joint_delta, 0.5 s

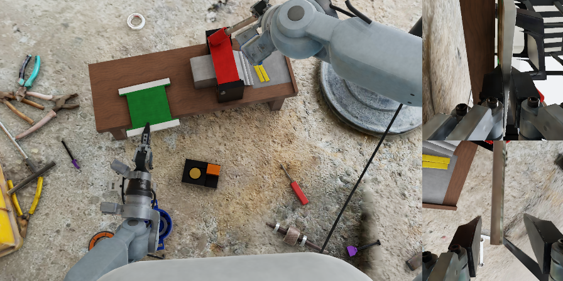R joints 18 50 -68 91 -20 -25 -48, 649 -134 360, 60 8 -79, 64 55 54, 39. L joints 65 -69 15 -59 -128 -18 51, 475 155 148, 99 -13 1, -1 1 100, 6. Camera 104 7 1197, 29 -2 -96, -5 -100 0

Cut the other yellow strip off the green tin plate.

R491499516501489502496501 L496496498512497497503514
